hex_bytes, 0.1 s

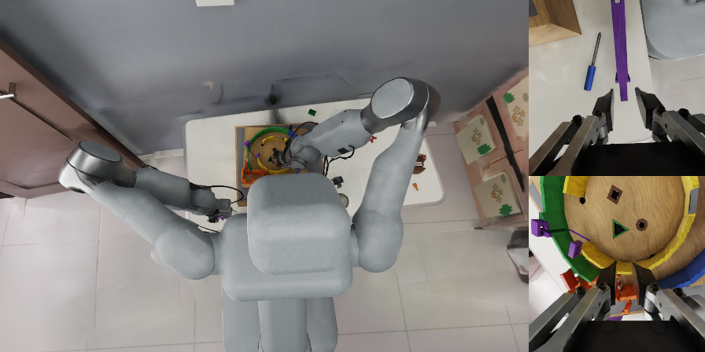R 41 1145 422, -31 94 15, 84 34 -43, 21. L -204 1246 220, 1 100 1, -7 1 -100, 26. Camera 1316, 0 95 31, 100 0 0

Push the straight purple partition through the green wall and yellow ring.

800800800800800800C927FB7FB808800800800BB1
